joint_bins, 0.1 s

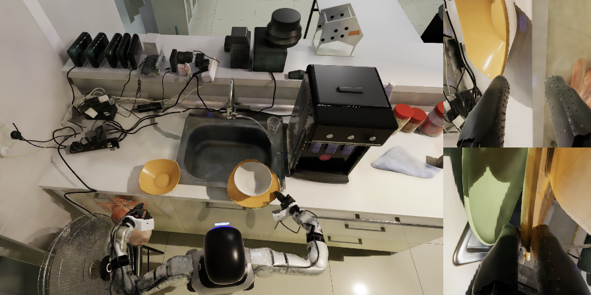R joints 21 -82 -7 8 -33 -37 -8, 296 -275 67, 84 42 -33, 21 30 93, 6. L joints 19 66 25 4 16 -35 -40, 281 324 90, 78 -23 -58, -56 15 -81, 28. Camera -148 -5 1133, 56 -4 -83, -10 -100 -2

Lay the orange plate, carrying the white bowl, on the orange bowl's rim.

127 128 128 128 128 128 128 0 128 128 128 128 128 128 128 93
